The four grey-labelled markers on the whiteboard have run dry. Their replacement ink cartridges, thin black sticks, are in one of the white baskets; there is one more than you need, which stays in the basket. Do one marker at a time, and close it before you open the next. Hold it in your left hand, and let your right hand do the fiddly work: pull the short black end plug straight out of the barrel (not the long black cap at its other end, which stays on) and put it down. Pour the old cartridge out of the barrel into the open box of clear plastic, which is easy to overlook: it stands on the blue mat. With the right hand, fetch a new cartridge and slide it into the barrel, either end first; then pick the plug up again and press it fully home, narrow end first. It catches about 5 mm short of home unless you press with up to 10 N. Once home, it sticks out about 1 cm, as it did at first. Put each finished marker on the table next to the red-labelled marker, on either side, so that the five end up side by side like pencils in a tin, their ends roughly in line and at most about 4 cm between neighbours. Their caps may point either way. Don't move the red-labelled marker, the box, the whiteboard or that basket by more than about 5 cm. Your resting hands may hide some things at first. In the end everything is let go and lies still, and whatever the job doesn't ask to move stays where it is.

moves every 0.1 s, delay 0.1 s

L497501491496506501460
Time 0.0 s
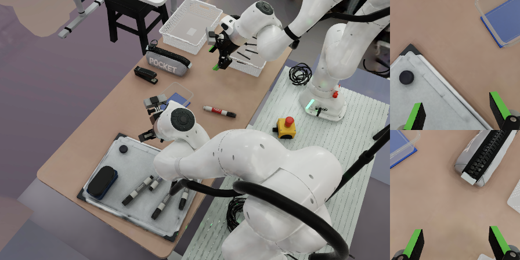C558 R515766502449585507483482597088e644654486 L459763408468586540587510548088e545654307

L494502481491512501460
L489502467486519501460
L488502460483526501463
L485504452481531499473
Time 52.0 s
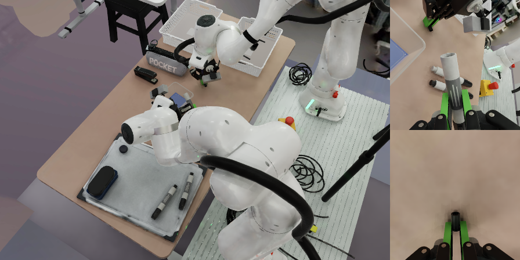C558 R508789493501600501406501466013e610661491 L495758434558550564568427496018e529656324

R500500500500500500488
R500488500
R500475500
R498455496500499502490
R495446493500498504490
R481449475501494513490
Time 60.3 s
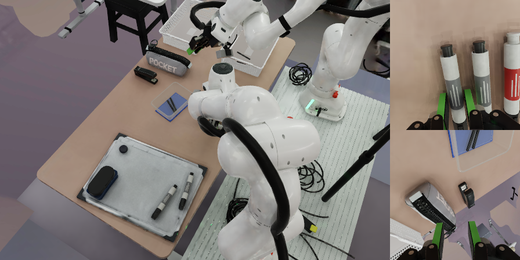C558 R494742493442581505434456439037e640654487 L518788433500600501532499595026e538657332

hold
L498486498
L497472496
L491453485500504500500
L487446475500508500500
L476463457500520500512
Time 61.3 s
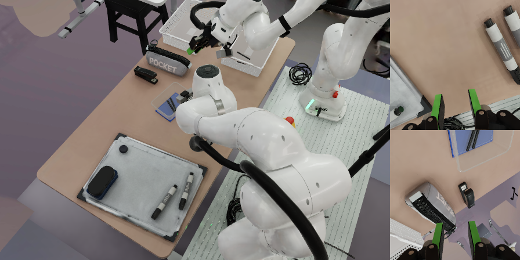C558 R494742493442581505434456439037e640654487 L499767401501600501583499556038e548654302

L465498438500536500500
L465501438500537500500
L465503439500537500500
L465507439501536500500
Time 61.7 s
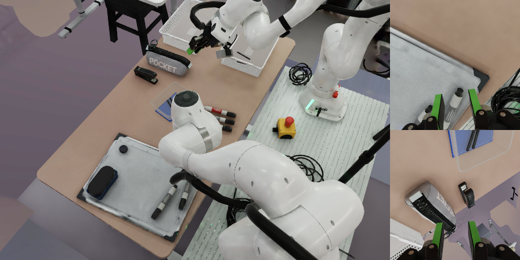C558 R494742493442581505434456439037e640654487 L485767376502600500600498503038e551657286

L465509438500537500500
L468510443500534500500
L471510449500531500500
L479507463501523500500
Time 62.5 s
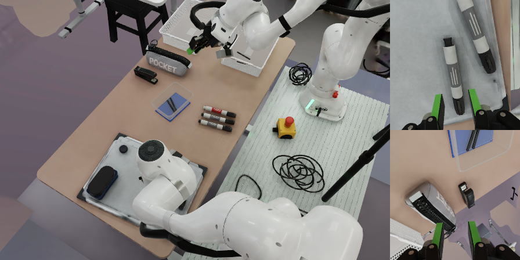C558 R494742493442581505434456439037e640654487 L469772348502600500585498447038e553661275

hold
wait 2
L499511499
L499522499
L498528499
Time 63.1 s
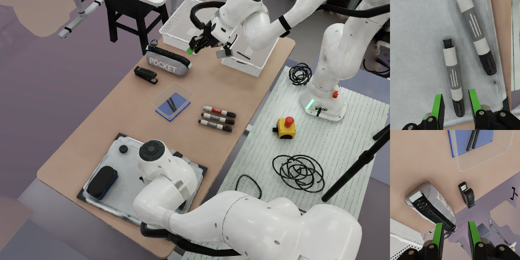C558 R494742493442581505434456439037e640654487 L469776348502600499585498447038e551661277

L498523499
L499517499
L500516500
L499510501501500500462
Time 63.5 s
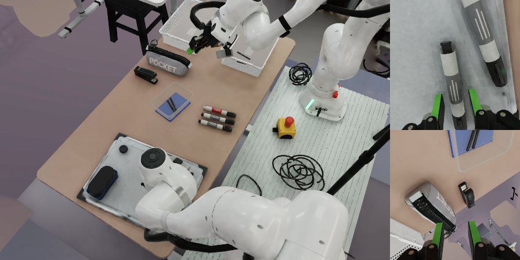C558 R494742493442581505434456439037e640654487 L469784348502600499585498447038e547658282

L499504500500500500462
L499499500500501500465
L500499500500501500475
L500499500500500500482
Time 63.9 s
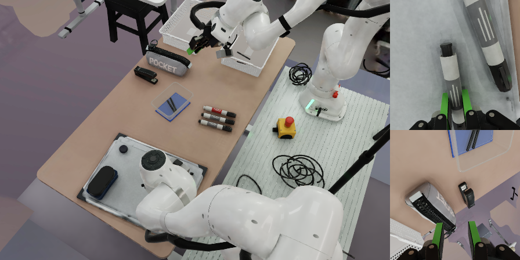C558 R494742493442581505434456439037e640654487 L469785348502600499585498447019e547658282

L500499500500500500482
L500499500500500500482
L501487501
L501476503
L505463516
L509460528501499499490
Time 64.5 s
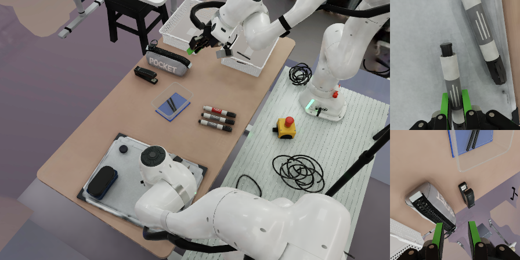C558 R494742493442581505434456439037e640654487 L470775352501600500585499447019e548659279

L515466547505493494490
L518473555510488489490
L519485562514484484490
L519492564515482481490
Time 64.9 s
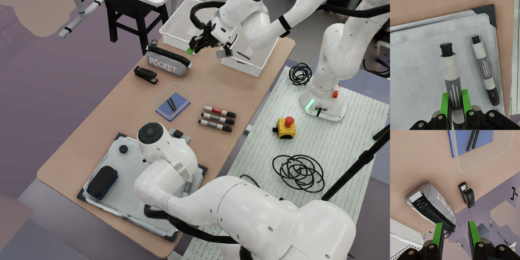C558 R494742493442581505434456439037e640654487 L477764372514598514592493461019e545659281

L518495566514482478490
L518494567513482477490
R494499488 L517492567512483477490
R488499475501500501500 L517493565512483476490
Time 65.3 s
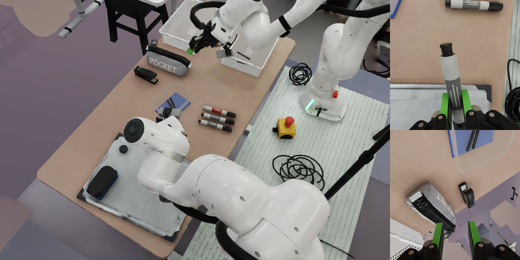C558 R492741490441581505434456439037e638654486 L486761403540581542592463485019e533656295

R478498456503501502500 L517494564510485475490
R473498448503502502500 L516494565510486474490
R473498444503502502500 L513494557508489477490
R476500448503502502500 L510495547506492481490
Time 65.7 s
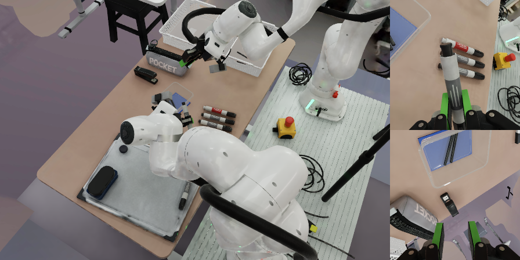C558 R483741467439579508435456438037e630655484 L493758427556558560575434495019e529655313

R489507459503502502500 L506496529504495487490
R500514466 L503498520503496492490
R509516476 L501500508501498497490
R511515479 L499500503
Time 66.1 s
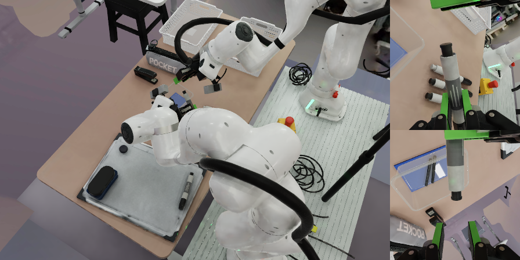C558 R483747453438578510435456438037e624657483 L495757434559550564568427495019e529656323

R507510491 L498501500
R501503499 L499502500
R498498503 L499502500
L499502500
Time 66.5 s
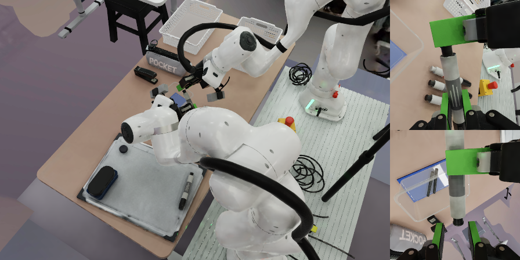C558 R484748452438578510434456438037e624657483 L495757434559550564568427495018e529656323

hold
hold
hold
R502501494
R504503488500499499500
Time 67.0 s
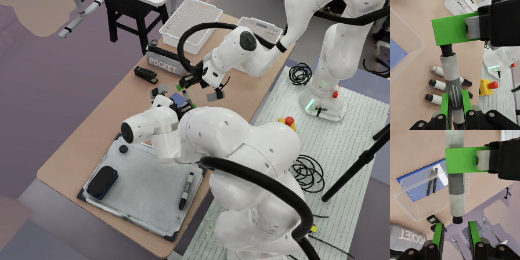C558 R484749451438578510435456438037e624657483 L495758434558550564568427496018e529656324

R503503491501500499464
R501501498500500500464
R499499502500500500468
R500501501500500500477
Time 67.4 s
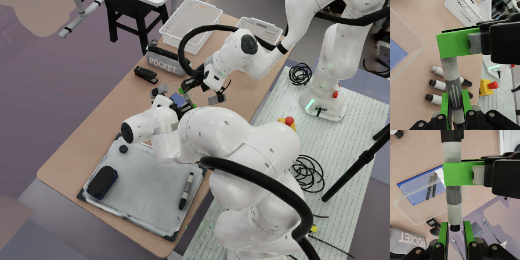C558 R485749449439578510435457438015e623657482 L495758434558550564568427496018e529656324

R498498505500500500486
R495495508500500500488
R493492513500500500488
R491491516500500500488 L502501498
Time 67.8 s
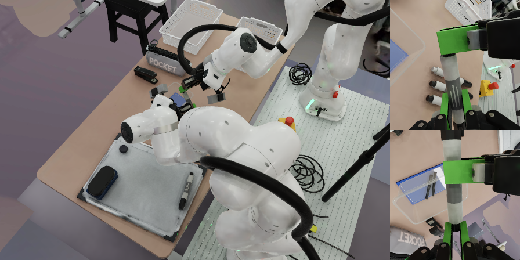C558 R484748451439578510435457438013e623657483 L494757434558550564568427496018e529656324

R495495525499501497490
R498498532497502494490
R514516541494505485490
R530532541492507479490
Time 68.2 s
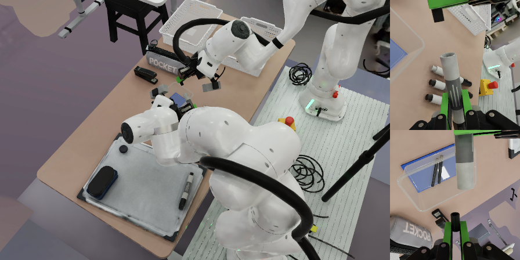C558 R483749465447584510428461443013e623657484 L495758434558550564568427495018e529656324

R538541539491508476490
R535537542492509478490
R534539543493509477490
R531539540494509477490
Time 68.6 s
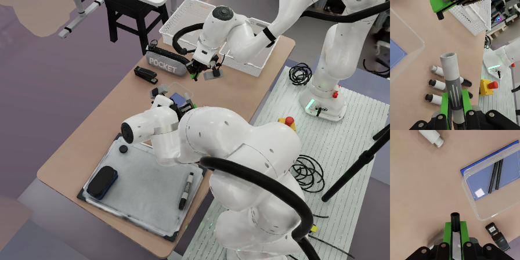C558 R500767483481598504411484458013e621657487 L495757434558550564568427496018e529656323

R522535530496507482490
R515531520497505488490
R507529507498502495490
R503527502
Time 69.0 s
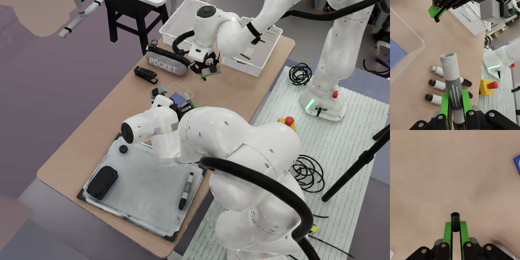C558 R507781493501600500406501466013e613660491 L495757434558550564568427496018e529656323

R499522499
R500518499
R499508500501500500516
R500501500501500500516
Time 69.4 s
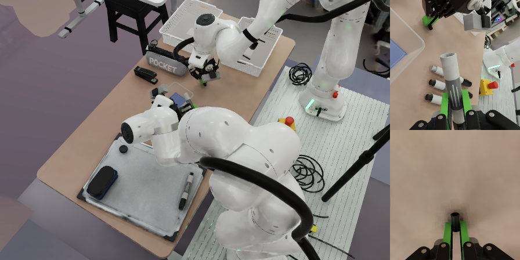C558 R507789493501600501406501465017e609662492 L495757434558550564568427496018e529656323

R500498500500500500515
R500498500500500500507
R501499500
hold
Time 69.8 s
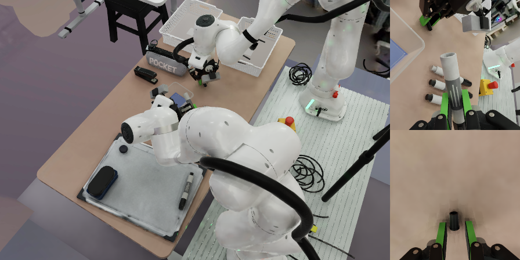C558 R507789493501600501406501465029e610661491 L495757434558550564568427496018e529656324

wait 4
R500485500 L494502501492501503490
R500470500 L489505502484501506490
R505448503500501500500 L481506506472502512490
R509440505499502500500 L478510506465503515490
R520450513499520500500 L477509507460504513490
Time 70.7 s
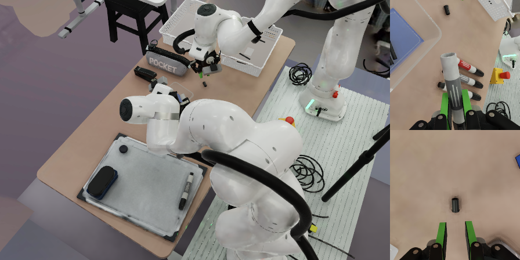C558 R509770494500600501406500467029e619658490 L488760435549578539579441518018e530659332

R528465519500537499500 L479508506460503509490
R531488521501542499494 L483507505464503502490
R528497518500543500494 L490503507469502497490
R528502518500544500500 L494501505471501492490
